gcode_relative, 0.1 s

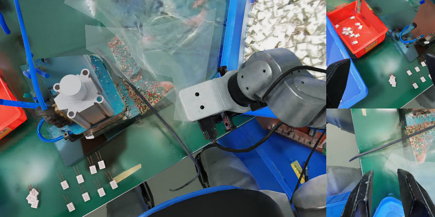R 183 -83 110, -1 50 -86, 100 0 -1, 26. L 161 285 205, 75 -30 -59, -34 -94 4, 82. Camera 103 12 747, 17 -6 -98, -34 -94 0

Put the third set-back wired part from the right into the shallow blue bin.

T1 G91 G1 X-5.0 Y10.1 Z-4.0 A-1.3 B-0.5 C3.7 S25.2
